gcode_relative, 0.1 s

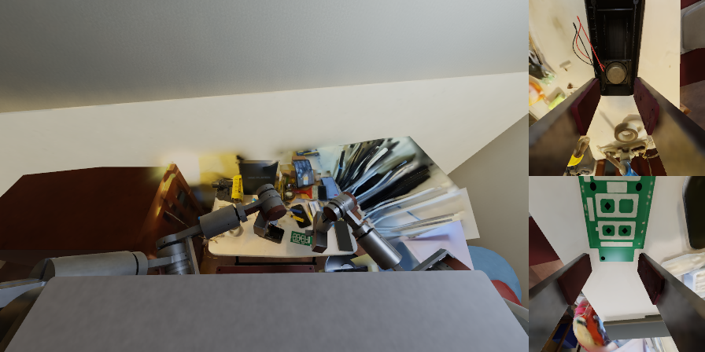R 336 -236 18, 0 -1 -100, 98 -22 0, 51. L 387 -3 81, 0 1 -100, -93 36 0, 34. Base. Camera 61 3 890, 61 -1 -79, -1 -100 0

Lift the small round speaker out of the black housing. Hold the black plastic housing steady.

T1 G91 G1 X0.4 Y1.4 Z12.9 A0.3 B0.0 C-0.3 S57.9
T2 G91 G1 X0.4 Y-0.4 Z-1.9 A0.0 B0.0 C0.0 S33.8
